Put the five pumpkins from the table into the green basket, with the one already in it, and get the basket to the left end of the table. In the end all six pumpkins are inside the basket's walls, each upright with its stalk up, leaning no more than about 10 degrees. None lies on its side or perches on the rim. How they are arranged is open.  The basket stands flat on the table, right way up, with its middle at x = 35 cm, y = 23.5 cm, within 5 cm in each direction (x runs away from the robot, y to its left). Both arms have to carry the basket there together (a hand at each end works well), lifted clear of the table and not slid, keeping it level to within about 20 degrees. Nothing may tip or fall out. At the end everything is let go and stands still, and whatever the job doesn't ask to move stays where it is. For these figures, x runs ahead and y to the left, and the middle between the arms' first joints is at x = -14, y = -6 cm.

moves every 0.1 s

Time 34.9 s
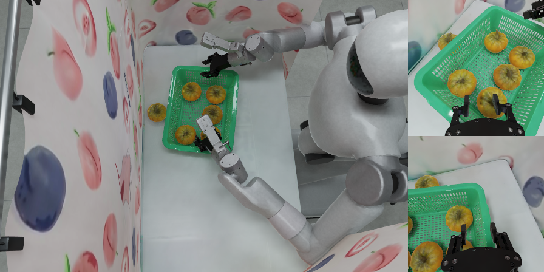C573 R498788408430571512517501598043e613765434 L497794344462569562582493557043e579764252

R501504504 L497493494499482500500
R502504505501498501500 L497493494500482501500
R501503505e506487516 L497494493500482501500
R502503506501499501500e505488515 L497495492500482500500e521516529
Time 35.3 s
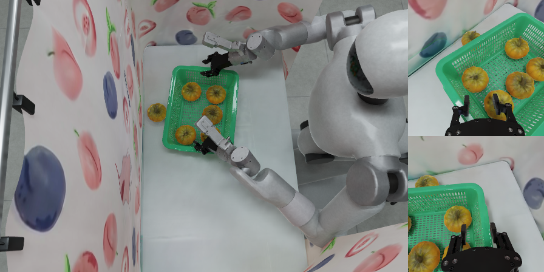C573 R499789410428569510515501599043e615762438 L494791340446569548564496577043e588772263

R502503504 L497495493500482501500e516511524
R502504503501499501500 L497496492500482501500
R501502503 L497497492500483501500
R502503504500499501500 L497497492500483501500
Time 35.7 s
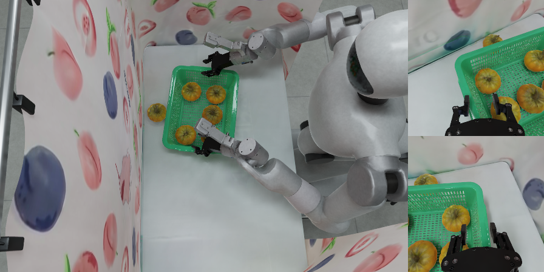C573 R499790411427568509513501599043e617759441 L492789336433568531541498591043e594776274

R501502504 L498497492500482501500
R501503504501499500500 L498499493500482501500
R500502504 L498500494500483500500e509501525
R501502504 L499508495500487499500e502500508
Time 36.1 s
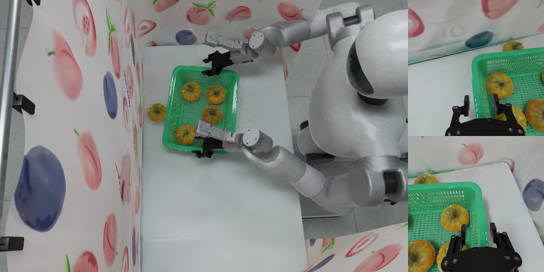C573 R499791412427567509512500599043e618757442 L490789332427567513517499599043e600777287

R501502504500499501500 L498511496499492500500
R500502502 L499508497499496500500
R501502502 L501504499
L502501500
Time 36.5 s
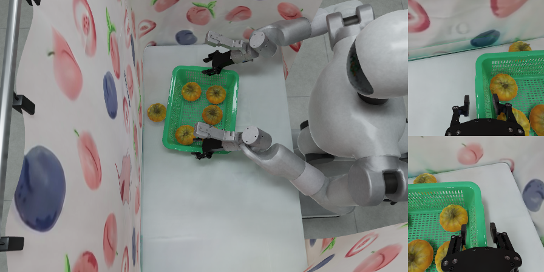C573 R499791412426567508511501599043e619756443 L490791331426567508511500599043e600777288

hold
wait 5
R500510501 L500510500
R500519502 L501519501
R502524502 L502525501
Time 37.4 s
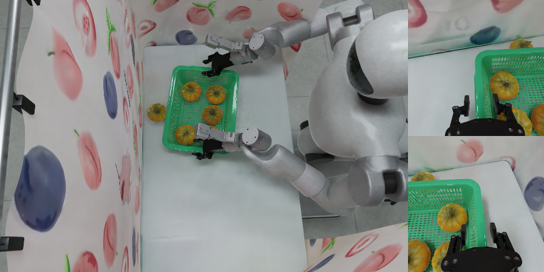C573 R499795413426566508511501599043e620756443 L490794332426567508511500599043e601778286

R502522502 L502524501e494499478
R502518501500500499492 L501519500500500500491e491499478
R501513501501500499492 L498512497499500500491
R500507501500500500487 L499506499499500500487
